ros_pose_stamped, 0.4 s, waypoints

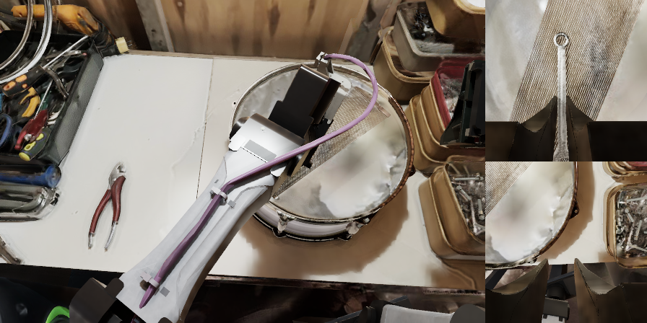R 237 -374 308, 42 -16 -89, -40 -92 -3, 26. L 351 -199 174, 43 -52 -73, -77 -63 0, 8. Camera 105 -12 703, 41 -12 -90, -29 -96 0
right_pose: {position: {x: 0.2370, y: -0.3741, z: 0.3079}, orientation: {x: 0.952, y: -0.201, z: 0.230, w: 0.033}}
right_gripper: {position: 0.0263}
left_pose: {position: {x: 0.3513, y: -0.1994, z: 0.1742}, orientation: {x: 0.842, y: -0.398, z: 0.329, w: 0.156}}
left_gripper: {position: 0.0085}

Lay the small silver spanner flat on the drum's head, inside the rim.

right_pose: {position: {x: 0.2371, y: -0.3742, z: 0.3079}, orientation: {x: 0.952, y: -0.199, z: 0.230, w: 0.035}}
right_gripper: {position: 0.0264}
left_pose: {position: {x: 0.3533, y: -0.2209, z: 0.1702}, orientation: {x: 0.832, y: -0.403, z: 0.343, w: 0.165}}
left_gripper: {position: 0.0000}
